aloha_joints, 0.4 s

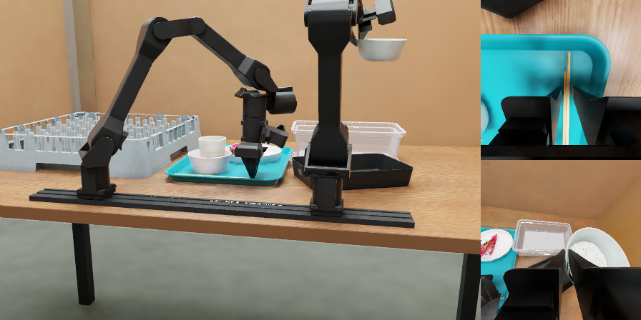R joints -4 70 86 -57 9 -11, 324 -298 343, 73 -22 -65, -7 -97 25, 4. L joints -54 119 82 -54 -2 35, 225 -58 24, 2 2 -100, -100 -2 -2, 17. Camera -877 -260 319, 95 20 -23, 21 -98 0
[-0.943, 2.071, 1.436, -0.936, -0.027, 0.607, 0.20, -0.075, 1.221, 1.494, -0.996, 0.165, -0.192, 0.04]

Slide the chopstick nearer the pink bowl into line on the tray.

[-0.954, 2.109, 1.493, -0.968, -0.019, 0.594, 0.21, -0.075, 1.221, 1.494, -0.996, 0.165, -0.192, 0.00]
